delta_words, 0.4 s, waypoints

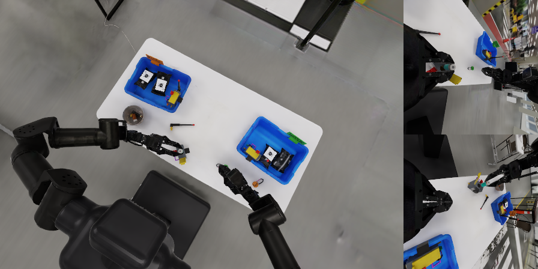R 93 1030 12, -45 73 51, 76 0 65, 0. L -118 1022 100, 78 59 -22, -31 6 -95, 22. Camera 1152, 0 98 17, 100 0 0

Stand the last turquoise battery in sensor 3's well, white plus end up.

R right 0 tipaway 0 L left 3 down 10 near 3 tipnear 3 ccw 3 close 22
